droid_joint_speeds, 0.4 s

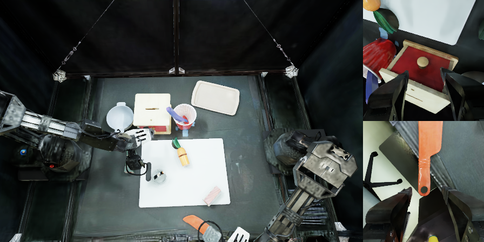R joints 50 28 -3 -12 65 92, -342 -150 51, 11 13 -99, 81 -59 1, 47. L joints -5 -7 45 43 36 43, 71 129 98, 38 -38 -84, -7 90 -43, 50. Camera -239 9 919, 40 -3 -91, -3 -100 1

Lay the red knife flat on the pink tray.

[0.01, 0.00, 0.00, 0.00, 0.00, 0.01, 0.32, -0.04, 0.07, -0.04, 0.09, 0.11, 0.11, 0.28]
